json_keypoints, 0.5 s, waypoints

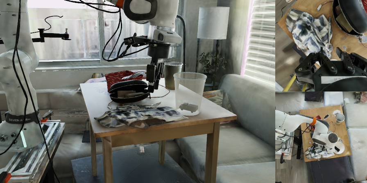R 514 -131 86, -12 -2 -99, 43 90 -7, 50. Camera 389 -972 327, 8 95 -29, 100 -8 0
{"arm": {"points": [528.9, -128.0, 205.1, 499.2, -162.3, 88.6, 529.2, -99.3, 83.4]}}

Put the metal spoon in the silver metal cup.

{"arm": {"points": [531.2, -140.1, 145.6, 502.4, -160.4, 25.7, 532.8, -97.6, 28.1]}}
